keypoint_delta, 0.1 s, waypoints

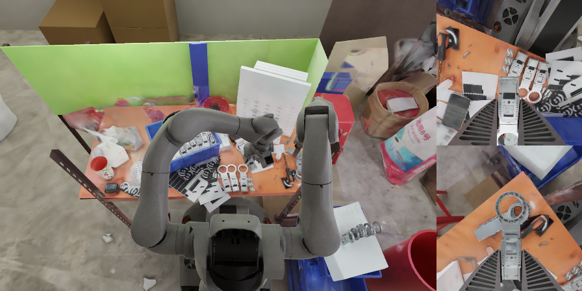R 387 1105 670, -3 100 2, -58 0 -82, 35. L 147 1063 608, -10 98 18, -91 -2 -41, 37. Camera 1246, 0 84 54, 100 0 0

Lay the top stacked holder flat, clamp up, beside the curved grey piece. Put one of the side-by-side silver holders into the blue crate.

R478501492468500476518500528 L468487523533499518466498488
